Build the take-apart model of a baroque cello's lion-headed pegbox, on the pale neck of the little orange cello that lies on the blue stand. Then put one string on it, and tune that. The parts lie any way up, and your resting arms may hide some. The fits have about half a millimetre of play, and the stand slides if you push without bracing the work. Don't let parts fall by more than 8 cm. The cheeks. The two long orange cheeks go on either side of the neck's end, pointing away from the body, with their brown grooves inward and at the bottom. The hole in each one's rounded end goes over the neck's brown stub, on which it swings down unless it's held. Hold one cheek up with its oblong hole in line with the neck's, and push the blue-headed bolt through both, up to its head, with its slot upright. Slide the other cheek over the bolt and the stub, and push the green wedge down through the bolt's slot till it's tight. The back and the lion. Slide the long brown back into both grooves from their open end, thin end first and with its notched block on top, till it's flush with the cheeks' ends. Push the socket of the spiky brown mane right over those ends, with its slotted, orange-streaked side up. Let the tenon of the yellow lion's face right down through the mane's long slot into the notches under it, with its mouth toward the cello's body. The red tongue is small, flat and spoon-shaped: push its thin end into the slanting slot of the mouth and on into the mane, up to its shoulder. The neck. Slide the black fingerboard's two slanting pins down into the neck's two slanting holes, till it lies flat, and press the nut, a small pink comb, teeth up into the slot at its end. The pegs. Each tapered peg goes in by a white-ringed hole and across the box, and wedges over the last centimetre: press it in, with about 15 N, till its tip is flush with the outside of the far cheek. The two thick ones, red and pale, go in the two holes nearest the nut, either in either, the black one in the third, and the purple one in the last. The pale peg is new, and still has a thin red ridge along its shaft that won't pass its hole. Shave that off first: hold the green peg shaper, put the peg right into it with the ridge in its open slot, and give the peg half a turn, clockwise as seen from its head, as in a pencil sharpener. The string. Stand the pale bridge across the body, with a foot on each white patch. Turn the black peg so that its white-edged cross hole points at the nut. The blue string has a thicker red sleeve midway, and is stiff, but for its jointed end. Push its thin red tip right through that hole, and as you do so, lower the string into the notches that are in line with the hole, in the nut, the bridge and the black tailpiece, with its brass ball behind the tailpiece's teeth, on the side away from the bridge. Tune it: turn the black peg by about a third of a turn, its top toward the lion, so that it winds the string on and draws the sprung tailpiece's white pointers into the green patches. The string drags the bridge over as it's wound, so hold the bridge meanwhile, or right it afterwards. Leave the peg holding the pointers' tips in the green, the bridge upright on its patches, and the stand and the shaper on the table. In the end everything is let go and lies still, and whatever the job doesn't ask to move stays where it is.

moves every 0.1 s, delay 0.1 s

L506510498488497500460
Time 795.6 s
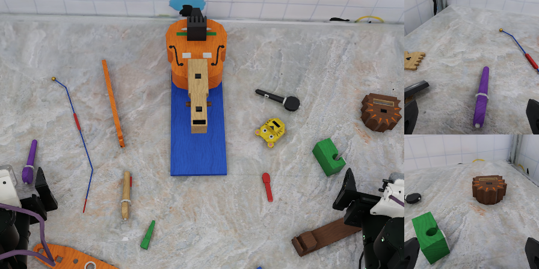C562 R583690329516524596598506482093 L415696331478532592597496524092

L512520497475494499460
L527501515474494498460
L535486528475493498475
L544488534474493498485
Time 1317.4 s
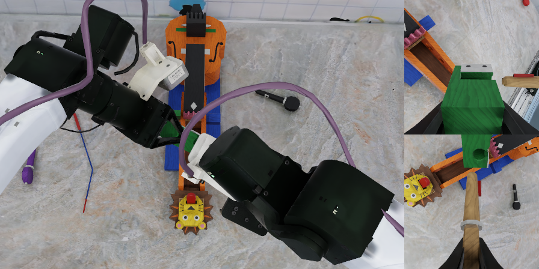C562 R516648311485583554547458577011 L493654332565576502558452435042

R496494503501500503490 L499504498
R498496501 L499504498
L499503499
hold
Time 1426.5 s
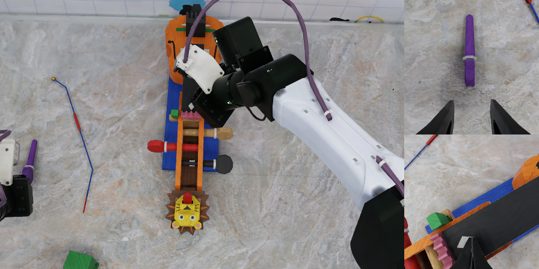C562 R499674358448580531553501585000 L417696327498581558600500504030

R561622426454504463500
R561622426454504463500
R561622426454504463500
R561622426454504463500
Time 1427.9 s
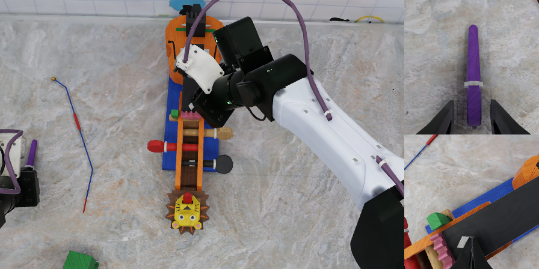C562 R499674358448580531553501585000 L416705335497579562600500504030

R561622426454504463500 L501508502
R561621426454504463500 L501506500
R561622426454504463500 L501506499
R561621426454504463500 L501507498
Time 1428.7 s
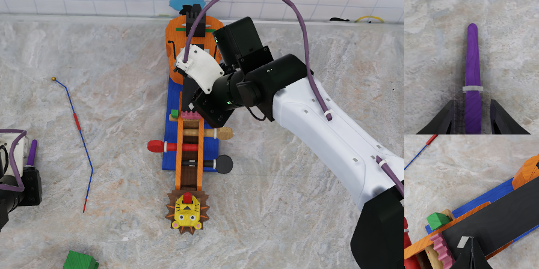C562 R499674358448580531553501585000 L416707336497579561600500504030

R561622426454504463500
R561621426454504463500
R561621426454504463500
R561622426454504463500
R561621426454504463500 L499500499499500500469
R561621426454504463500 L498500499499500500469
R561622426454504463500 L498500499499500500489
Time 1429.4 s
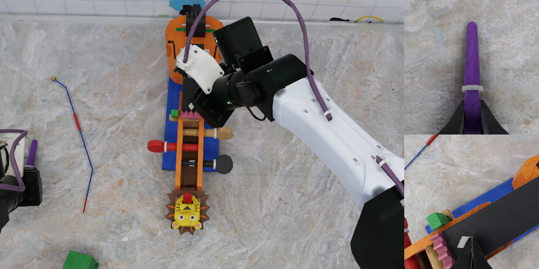C562 R499674358448580531553501585000 L416707336497579561600500504010

R561622426453504463500 L498501499499500500490
R561622426453504463500 L500491493496500499490
R561622426454504463500 L501482488493500499490
R560620425454504463500 L501470493496500499490
R560621425454504463500 L499459502502500500490
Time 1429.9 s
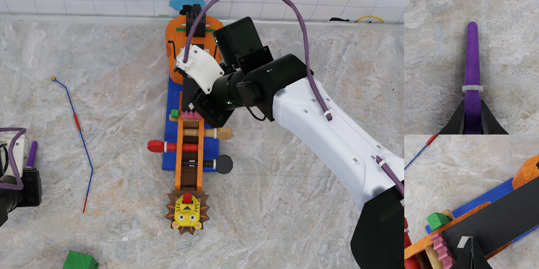C562 R499674358448580531553501585000 L417705334498582558600500504011

R561622426454504463500 L499465506504500500490
R561622426454504463500 L499476504503500500490
R561622426454504463500 L499486501
R561622426454504463500 L499488501
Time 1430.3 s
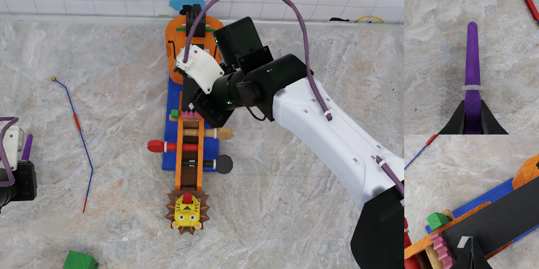C562 R499674358448580531553501585000 L416700335498581559600500504011

R561622426454504463500 L499486503
R561622426454504463500 L499485504503500500490
R561622426454504463500 L499486505503500500490
R561622426454504463500 L499489504
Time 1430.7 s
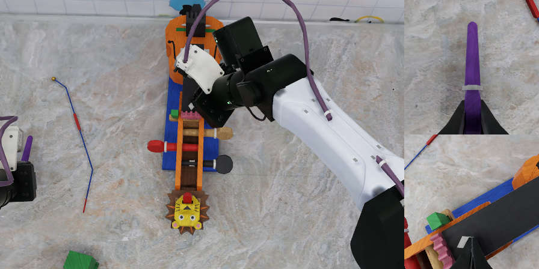C562 R499674358448580531553501585000 L416697335498580560600500504011

R561622426454504463500 L499495502
R561622426454504463500
R561622426454504463500
R562622427454504463500
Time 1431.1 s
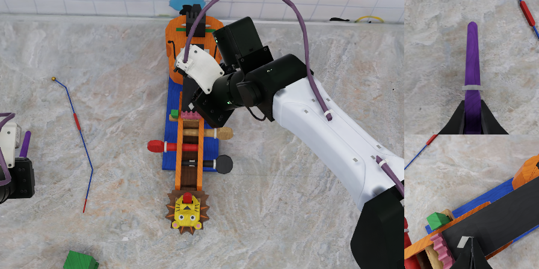C562 R499674358448580531553501585000 L416696335497580560600500504011

R562621427454504463500
R561621426454504463500
R560622426454504463500
R560621426454504463500
R561622426454504463500 L514499499501514500490
R561621426454504463500 L527498497502527499490
R561622426454504463500 L539496494503539498490
R561622426454504463500 L547496490503547497490
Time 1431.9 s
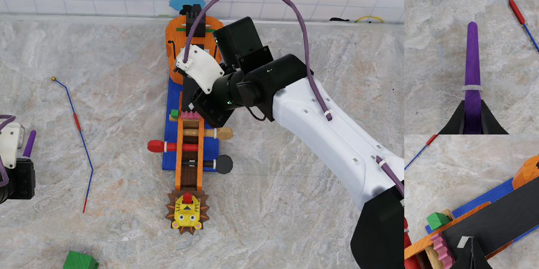C562 R499674358448580531553501585000 L420695335507579561599500489011

R561622426454504463500 L549496487503549496490
R561622426454504463500 L550495485503550496490
R561622426454504463500 L551495485503551496490
R561621426454504463500 L552498482502551495490
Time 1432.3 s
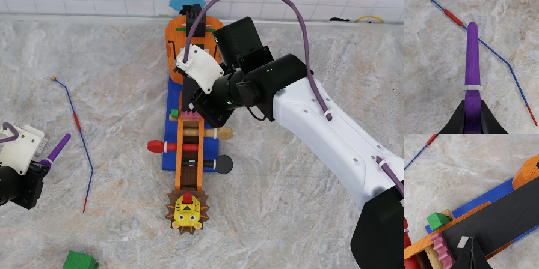C562 R499674358448580531553501585000 L433691334537576554582501443011

R561622426454504463500 L552502480500551495490
R561621426454504463500 L552504476499551494490
R561622426454504463500 L552502475499551494490
R561621426454504463500 L552501473498550493490
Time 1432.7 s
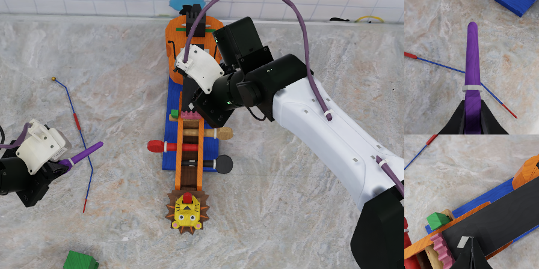C562 R499674358448580531553501585000 L444689332557574535549503413011

R562622426454504463500 L549501474497548493490
R562621427454504463500 L546501474496545493490
R561621426454504463500 L540502476495537493490
R561622426454504463500 L534503477494530493490
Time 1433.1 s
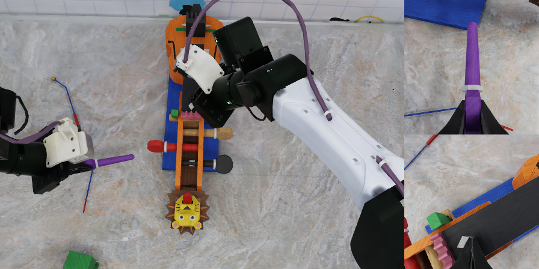C562 R499674358448580531553501585000 L455687332567573513512507401011

R560622426454504463500 L529504480493520493490
R561621426454504463500 L527505484492513494490
R561621426454504463500 L527506485492508494490
R561622426454504463500 L528506486492505494490
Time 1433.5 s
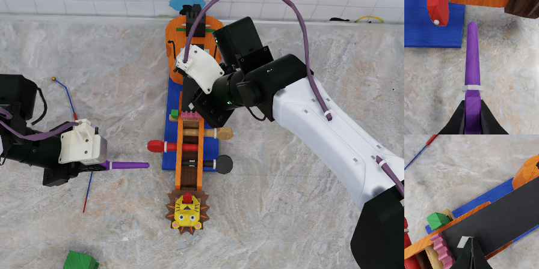C562 R499674358448580531553501585000 L460687332568573507501509400011

R561622426454504463500 L528507485491504495490
R561622426454504463500 L528507486491503495490
R561621426454504463500 L522507487491502495490
R561622426454504463500 L515507488492501495490
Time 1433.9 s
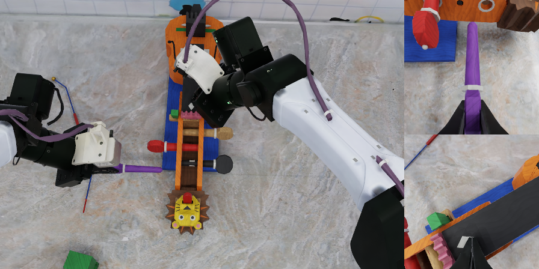C562 R499674358448580531553501585000 L466686330569573503497507400011

R561622426454504463500 L510508489492501495490
R561622426454504463500 L509508489492501496490
R561622426454504463500 L509508488492501496490
R561622426454504463500 L509508488492501496490
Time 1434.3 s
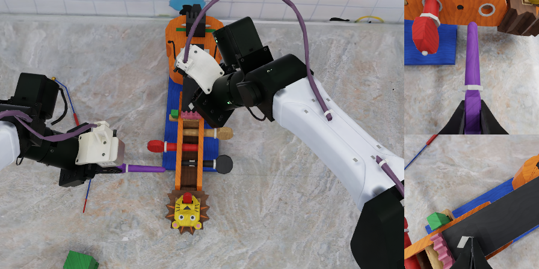C562 R499674358448580531553501585000 L466686331569572504498507400011

R561622426454504463500 L508508488493502496490
R561622426454504463500 L506509489494501497490
R561622426454504463500 L503507492495501498490
R561621426454504463500 L501503496
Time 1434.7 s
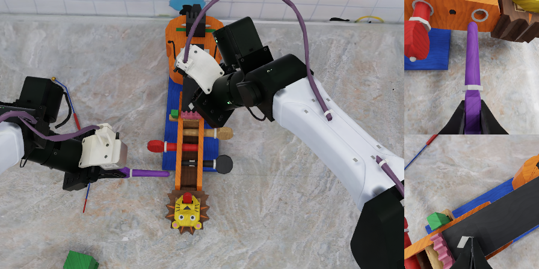C562 R499674358448580531553501585000 L468688328571570499497502400011

R561622426454504463500 L500501499
R561622426454504463500
R561622426453504463500
R561622426454504463500
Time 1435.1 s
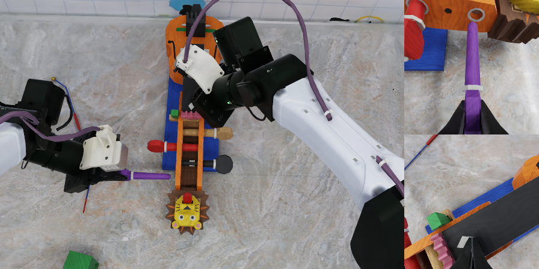C562 R499674358448580531553501585000 L469688328572569498496501400011

R561621426454504463500 L501499499
R561621426454504463500 L503499499
R561622426453504463500 L505499498
R561622426454504463500 L506499497
R561621426454504463500 L504499498
R561621426454504463500 L502499499
R561622426454504463500 L500498501
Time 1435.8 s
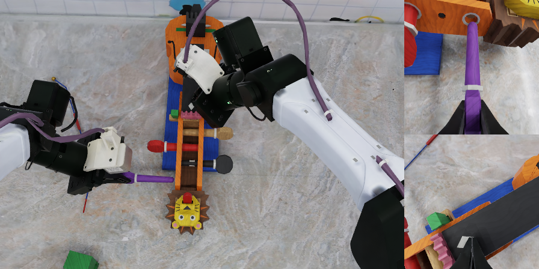C562 R499674358448580531553501585000 L470689326572569496496499400011

R561622426453504463500 L500498502
R561622426453504463500 L500497502
R561621426454504463500 L500497502
R560620425454504463500 L500497502
R560621425454504463500 L500497502
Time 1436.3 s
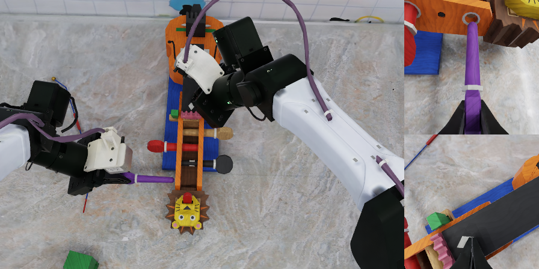C562 R499674358448580531553501585000 L470689327572569496496499400011

R561621426454504463500 L500497501
R561622426454504463500 L500497501
R561622426454504463500 L499497500
R561622426454504463500 L499497501
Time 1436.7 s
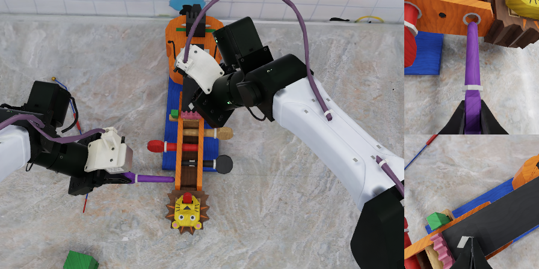C562 R499674358448580531553501585000 L470688327572569497496500400011

R561622426454504463500
R561622426454504463500
R561622426454504463500
R561622426454504463500
R561621426454504463500 L501501500
R561621426454504463500 L502501500
R561621426454504463500 L503501500
R561621426454504463500 L504501501
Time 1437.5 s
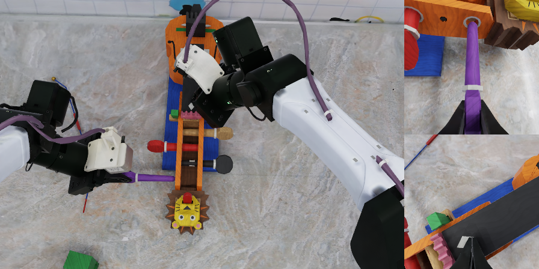C562 R499674358448580531553501585000 L471688327572569498496501400011

R561622426454504463500 L504501501
R561621426454504463500 L505501501
R561621426454504463500 L506501501
R562622427454504463500 L506501501
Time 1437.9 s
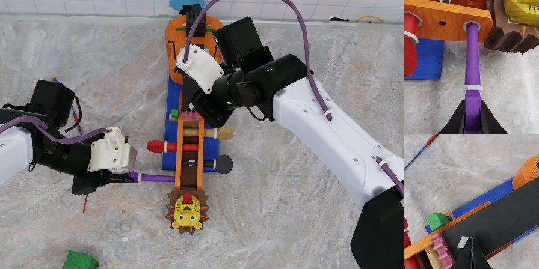C562 R499674358448580531553501585000 L473688327572569498496501400011

R561622426454504463500 L504501500
R561622426453504463500 L502501500
R561622426453504463500
R561621426454504463500
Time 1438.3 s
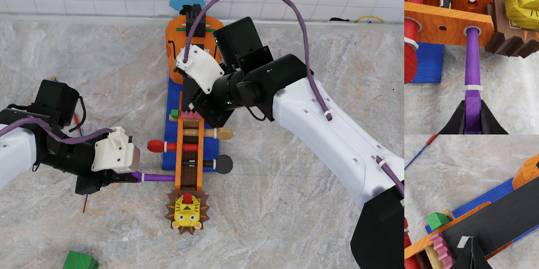C562 R499674358448580531553501585000 L474688327572569498496501400011

R560620425454504463500
R560621426454504463500
R561621426454504463500
R561622426454504463500
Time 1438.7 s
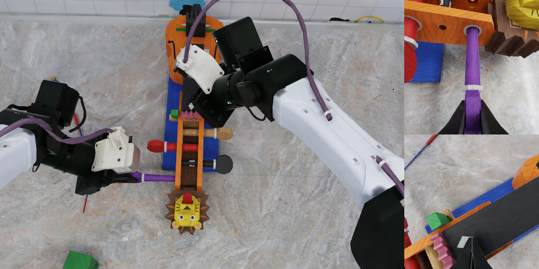C562 R499674358448580531552501585000 L473688327572570498496500400011

R561622426454504463500
R561622426454504463500 L504500501
R561622426454504463500 L508500503
R561621426454504463500 L513500503500499500490
R561621426454504463500 L515499503
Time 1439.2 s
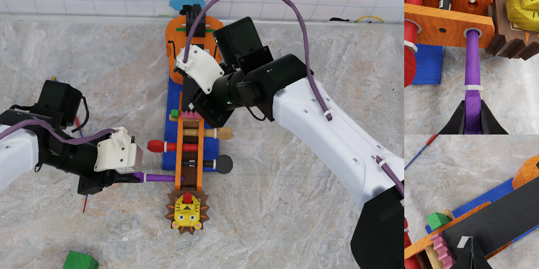C562 R499674358448580531552501585000 L475688327572570498496501400011

R561622426453504463500 L517499502
R561622426454504463500 L517499501500500499490
R561621426454504463500 L515498500500501498490
R561621426454504463500 L513496499500502497490
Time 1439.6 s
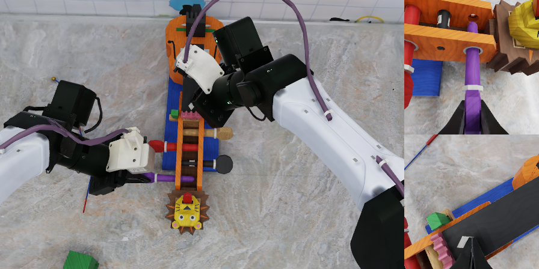C562 R499674358448580531552501585000 L480688327571570498496501400011

R561621426454504463500 L512496498500502496490
R561621426454504463500 L513495498501503495490
R561622426454504463500 L514494498501503495490
R561622426454504463500 L515493498501504494490
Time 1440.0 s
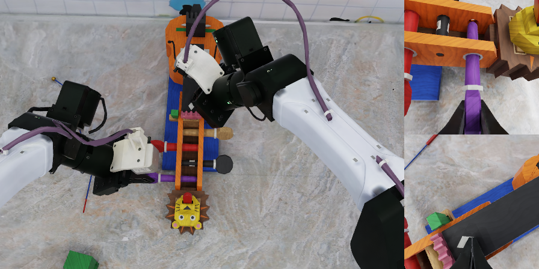C562 R499674358448580531552501585000 L481688327571570498496501400011

R561622426454504463500 L516492498501504494490
R561622426454504463500 L517492498501504494490
R561622426454504463500 L516492498501504494490
R561622426454504463500 L515493498501504494490
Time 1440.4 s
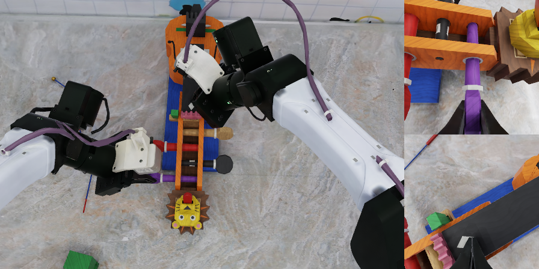C562 R499674358448580531552501585000 L482688327571570498497501400011

R549619427455502467500 L521486496502506490490
R536617427456500471500 L528480495503509486490
R527615427457498475500 L533476493503510483490
R518612427458496478500 L538471492504512481490
R518612427458496477500 L540468490504513479490
R517612427458495477500 L542464488504515477490
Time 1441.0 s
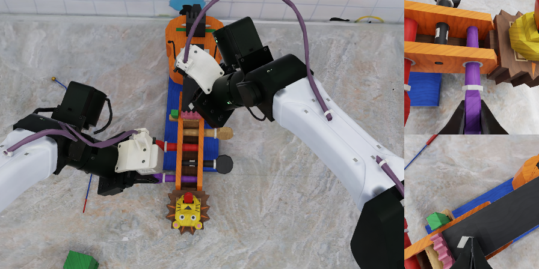C562 R499674358448580531552501585000 L483688326572570498496502400011

R518612427458496477500 L541465488504515477490
R518610427459496477500 L540466489504514478490
R518609427459496477500 L541465492512514477490
R518611427459496477500 L542463496520515477490
R518612427458496477500 L542463493522515477490
R518611427458496477500 L541462490523515478490
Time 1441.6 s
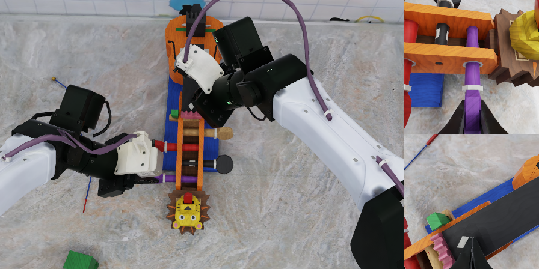C562 R499674358448580531552501585000 L483688327572569503496509400011

R518611427458496477500 L541463488517516479490
R518610427459496477500 L540464486511517479490
R518610427459496477500 L538466482498517480490
R518610427459496477500 L536468479488516481490
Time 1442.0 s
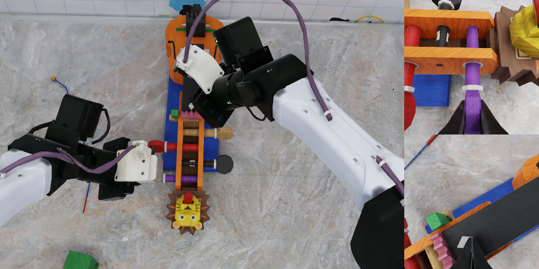C562 R499674358448580531552501585000 L483688327572568509497517401011

R518611427458496477500 L536468481483516481490
R519612427458496477500 L536468483479516480490
R518611427459496477500 L537468487481515479490
R518610427459496477500 L537468491485513478490
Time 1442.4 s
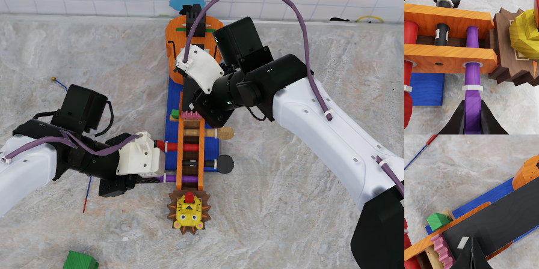C562 R499674358448580531553501585000 L484688326571571498496502400011

R518611427459496477500 L538468493494513477490
R518613427458496477500 L540467495503513476490
R518612427458496477500 L539466494508513476490
R518612427458496477500 L539466492512514476490
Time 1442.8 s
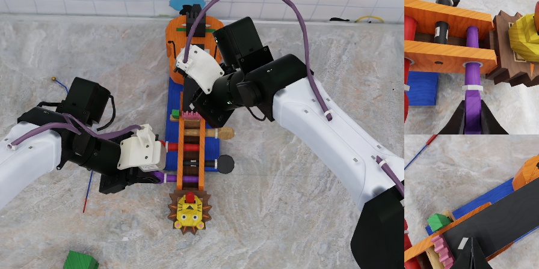C562 R499674358448580531553501585000 L484688326571570495496497400011

R518611427459496477500 L539467491510514476490
R518610427459496477500 L538467489508514477490
R537615427457499470500 L524479493504509486490
R555620428455503464500 L510491498503504494490
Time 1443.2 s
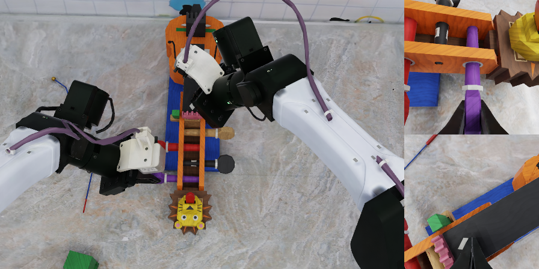C562 R499674358448580531553501585000 L484688326572570497496500400011

R560621428455504463500 L502496500501502498490
R563620428454505463500 L494501502500499501490
R563621427454505463500 L495501501
R562621427454505463500 L496501501
R561622426454504463500 L498501500
R561622426454504463500 L498501500
R561622427454504463500 L497501500
R561622426454504463500 L497501500
R561621426454504463500 L498501500
R561622426454504463500
R561622426454504463500
R561622426454504463500
R561622426453504463500
R538590455469503476500
R514557484484502489500
R504528495493501496500
R495500505502500503500
